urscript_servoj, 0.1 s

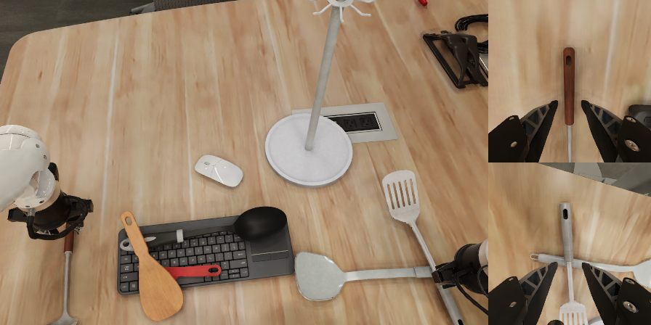R joints -158 -15 135 -119 -77 -58 28, 276 -392 64, 16 2 -99, -5 100 1, 43. L joints -3 -48 39 -65 -139 53 26, 477 330 28, 1 1 -100, 2 -100 -1, 40. Camera 95 16 800, 54 -8 -84, -14 -99 0
servoj([-2.7601, -0.2619, 2.3587, -2.0826, -1.3455, -1.0102, 0.4822]) # right
rq_move(121) # right
servoj([-0.0554, -0.8341, 0.6824, -1.1336, -2.4263, 0.9269, 0.4580]) # left
rq_move(132) # left

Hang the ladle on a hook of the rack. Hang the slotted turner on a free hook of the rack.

servoj([-2.8018, -0.3685, 2.3346, -2.1063, -1.6819, -0.9235, 0.2243]) # right
rq_move(126) # right
servoj([-0.0414, -0.8662, 0.7251, -1.1002, -2.4195, 0.9045, 0.4066]) # left
rq_move(149) # left
